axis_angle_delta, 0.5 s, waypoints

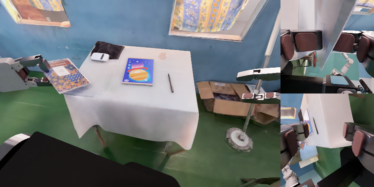R 548 -259 99, 21 79 -57, -15 -55 -82, 101. L 404 549 88, 52 -85 -3, 2 -2 100, 0. Base. Head 19 50. Camera 59 19 503, 61 21 -76, 32 -95 0

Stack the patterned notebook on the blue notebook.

right rotation: 0.40 0.47 -0.79 0.1
left position: 0.0 0.2 1.3; rotation: -0.74 -0.21 0.63 1.1
head: -0.1 0.0
